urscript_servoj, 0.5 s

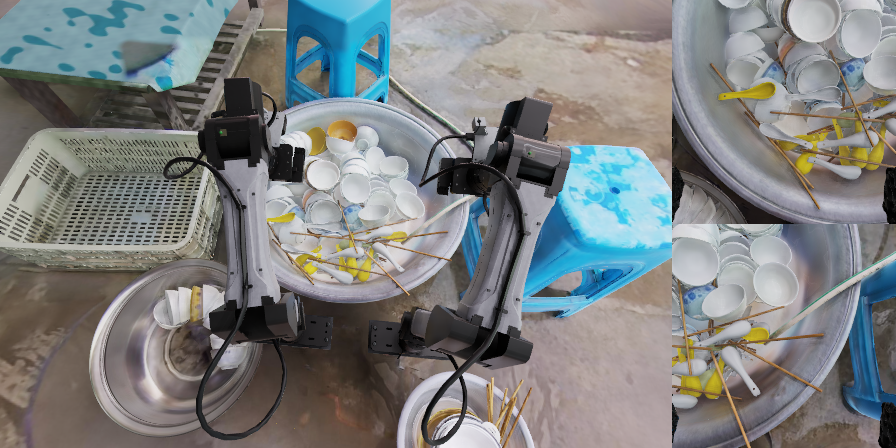R joints -13 77 100 -84 -5 -13, 277 -201 570, 49 -2 -87, 0 -100 2, 94. L joints 12 77 100 -84 7 10, 276 194 568, 48 -1 -88, 0 -100 2, 94. Camera -115 41 1101, 45 2 -89, 8 -100 2
servoj([-0.2322, 1.3421, 1.7421, -1.4638, -0.0935, -0.2190]) # right
rq_move(0) # right
servoj([0.2146, 1.3425, 1.7408, -1.4721, 0.1190, 0.1676]) # left
rq_move(0) # left

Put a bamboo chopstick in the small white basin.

servoj([-0.2548, 1.3494, 1.5402, -1.3231, -0.1374, -0.4515]) # right
rq_move(180) # right
